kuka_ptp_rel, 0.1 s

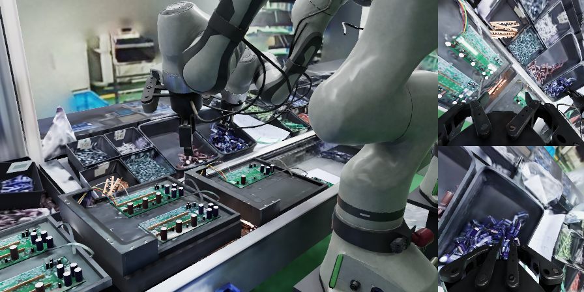R joints 21 38 -7 -104 -56 158 40, 713 -90 71, 51 -26 -82, 32 -83 46, 18. L joints -26 -8 33 -150 -24 152 -18, 473 269 170, 24 -25 -94, 67 -66 34, 88. Camera -248 848 521, 68 -64 -36, -69 -73 0

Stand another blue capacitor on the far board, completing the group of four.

R: PTP_REL {A1 0.03, A2 0.64, A3 -0.23, A4 0.55, A5 0.07, A6 -0.03, A7 0.28}
R: GRIP(18.7)
